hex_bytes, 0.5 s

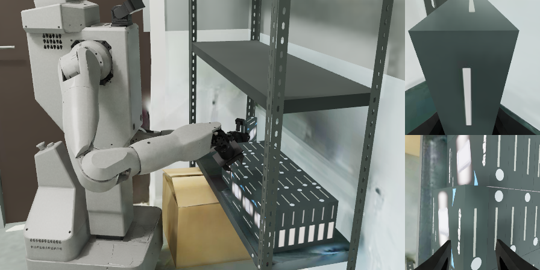R 126 692 1550, 39 78 49, 81 -54 23, 44. L 224 804 2168, 52 19 83, 85 -1 -53, 37. Camera 889, 0 34 94, 100 0 0

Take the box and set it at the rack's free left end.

7337A18CD7EB7DC83083982E7FE7EB81180C7EF78D
